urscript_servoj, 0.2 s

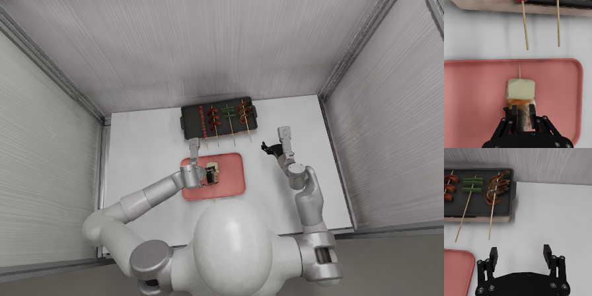R joints -9 19 -2 -125 29 61 -11, 452 -218 162, 77 13 -63, 16 -99 -1, 71. L joints -46 42 76 -110 -124 15 62, 383 71 65, 33 -25 -91, 6 -96 28, 18. Camera 48 27 1289, 33 -2 -94, -8 -100 -1
servoj([-0.1594, 0.3377, -0.0364, -2.1809, 0.5034, 1.0692, -0.1884]) # right
rq_move(0) # right
servoj([-0.7963, 0.7276, 1.3252, -1.9191, -2.1653, 0.2533, 1.0897]) # left
rq_move(188) # left

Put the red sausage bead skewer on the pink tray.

servoj([-0.8850, 0.6733, 1.2707, -1.7572, -2.2241, 0.3408, 1.0553]) # left
rq_move(172) # left
